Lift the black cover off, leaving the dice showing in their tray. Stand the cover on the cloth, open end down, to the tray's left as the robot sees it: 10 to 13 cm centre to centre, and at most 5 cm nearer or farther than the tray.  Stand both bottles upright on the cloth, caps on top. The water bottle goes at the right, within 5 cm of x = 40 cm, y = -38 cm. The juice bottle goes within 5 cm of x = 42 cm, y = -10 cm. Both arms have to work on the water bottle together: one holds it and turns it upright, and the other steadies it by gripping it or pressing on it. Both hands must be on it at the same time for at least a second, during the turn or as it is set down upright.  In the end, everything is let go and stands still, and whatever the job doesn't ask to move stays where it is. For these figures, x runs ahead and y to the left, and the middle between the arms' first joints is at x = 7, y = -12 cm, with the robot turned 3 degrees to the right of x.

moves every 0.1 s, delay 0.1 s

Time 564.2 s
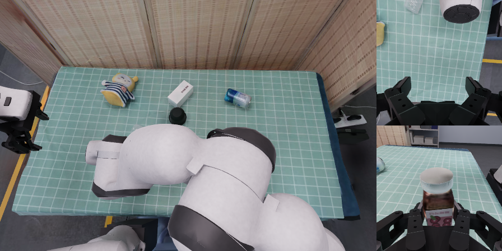C568 R497696294590544503505497400039e517585258 L393644301500600500504500400085e435562190

R504485509503500498490
R502492505
R501498502
R500502500
R500503499
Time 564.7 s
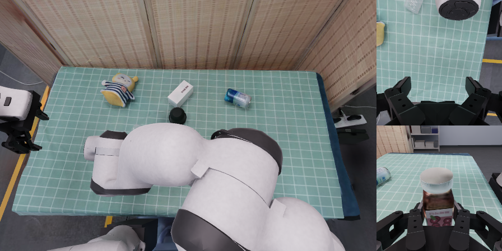C568 R498691297590542504504501400039e518583257 L393644301500600500504500400085e435562190

R500503499
R500503499
R500503499
R500503499
R500503499
R500502500
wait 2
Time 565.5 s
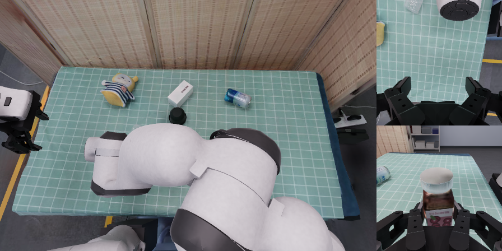C568 R498692296591542504505500400039e517584257 L393644301500600500504500400085e435562190

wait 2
R498505504501500501490
R496510507501499501490
R496515506
R495519504
R495520503
R495519502
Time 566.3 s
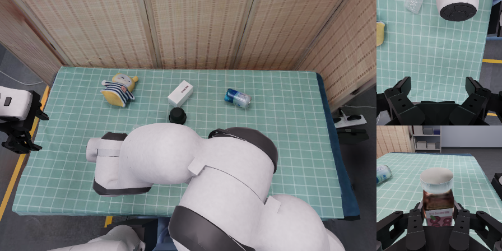C568 R498695297591541505506499400039e516585258 L393644301500600500504500400085e435562190

R495515501
R495513501502501502490
R496510500502502502490
R496510500502502502490
R496509500502502502490
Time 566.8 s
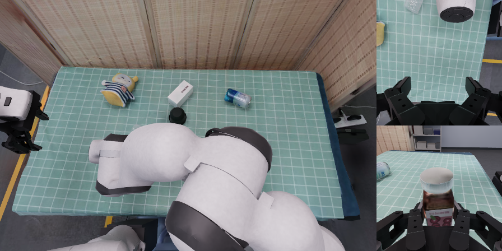C568 R499698297591541505506499400039e515587259 L393644301500600500504500400085e435562190

R496509500501502502490
R495508500501501502490
R495507500502501502490
R495506500502501502490
R495505501502501503490
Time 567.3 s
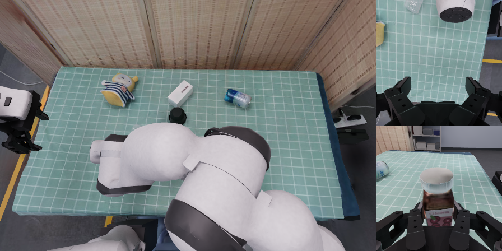C568 R499699297591540505506499400039e515588260 L393644301500600500504500400085e435562190

R496505501
R497503500
R499502499
hold
hold
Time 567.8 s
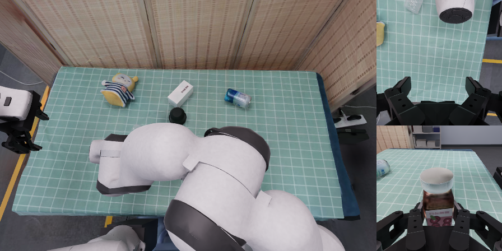C568 R497700297590542505506501400039e515588260 L393644301500600500504500400085e435562190

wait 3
R500501499
R500502499
R500502499499501500540
R500501499499501500540
R499501499499501500540
R499501499500500499538
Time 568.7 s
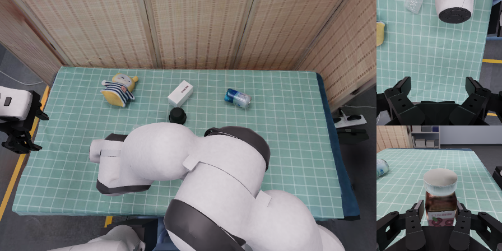C568 R497700297590543504505500400056e514588259 L393644301500600500504500400085e435562190

R490496499500500499529
R481491499500500499521
R464481499499500499512
R451473499
R458456500499501502500 L499500510
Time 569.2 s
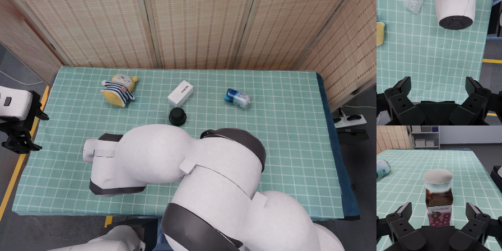C568 R490696296590543505504502400085e513588258 L393644301500600500504500400085e434562191

R469442500498502504500 L497500521500501500500
R487432501498505511500 L496502540500506500500
R501425502498508518500 L496503557499510500500
R524428502499510522500 L500506571498518499500
R544434501500510525500 L504509579497523499500
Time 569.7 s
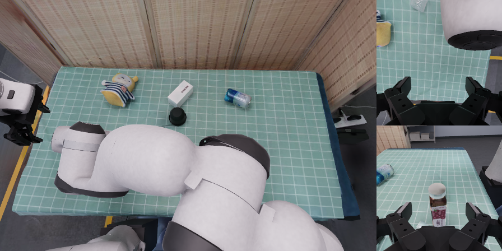C568 R481674296584554497496501400085e519580251 L392644311498600502496502400085e433560199

R562449500502509526500 L514515579497526498500
R574462496504509526500 L522519577497527498500
R580472493506508525500 L533524567497528498500
R582477491507508525500 L542527559497528498500
R582479489508508524500 L551529546498528498500
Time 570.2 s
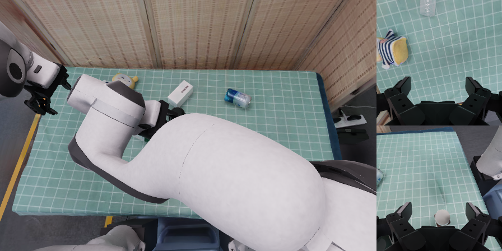C568 R501657300561578486480498402085e542563234 L400652335498600501464500407085e431558220

R580480489509508524500 L557530536498528498500
R578480489510508525500 L561530525498528498500
R576480489511508525500 L563530518499528498500
R575481489512508524500 L564530513499528498500
R573482489512509524500 L565532509499528498500
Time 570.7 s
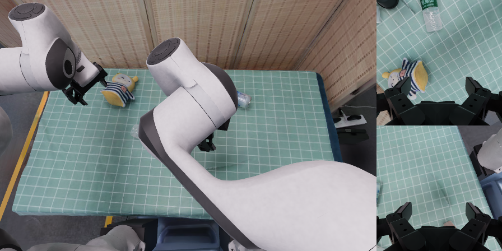C568 R528646302532594487466498406085e562559208 L422662344498600501435499424085e434559231

R571483490513509523500 L565534506499528497500
R569483491513509523500 L565535505499528497500
R562485492512506518500 L565535505498528497500
R556487493511504514500 L565536505498528498500
R540492493508502508500 L565536506498528498500
